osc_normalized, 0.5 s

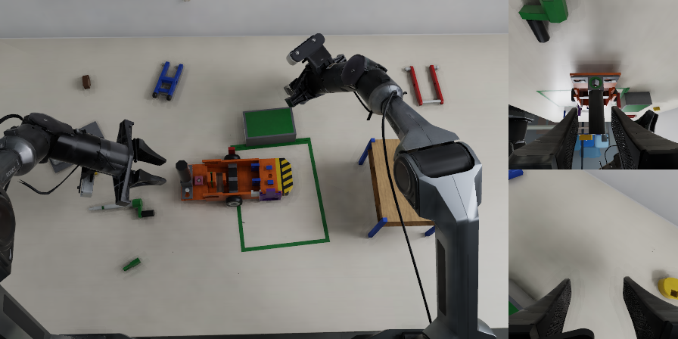R 575 -112 45, 49 42 -76, 67 -74 2, 58. L 339 181 94, 3 -71 -70, 100 6 -1, 37. Camera 3 3 850, 41 -1 -91, -2 -100 0

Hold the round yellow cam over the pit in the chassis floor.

[0.128, -0.271, -0.066, 0.055, -0.034, -0.220, -0.13, 0.000, 0.000, 0.000, 0.000, 0.000, 0.000, 0.26]
